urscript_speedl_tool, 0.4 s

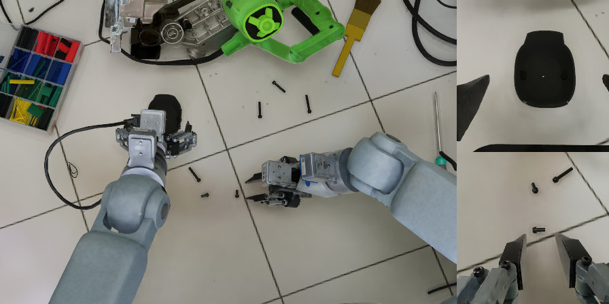R 41 1291 224, -67 74 -1, -1 1 100, 30. L -129 1272 357, 5 74 67, 100 -1 -6, 101. Camera 1330, 0 97 23, 100 0 0

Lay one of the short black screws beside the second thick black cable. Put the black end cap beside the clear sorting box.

speedl(in_tool([-0.002, 0.000, 0.031, 0.00, 0.00, 0.00]), a=5) # right
rq_move(183) # right
speedl(in_tool([-0.009, 0.000, 0.033, 0.00, 0.00, 0.01]), a=5) # left
rq_move(0) # left
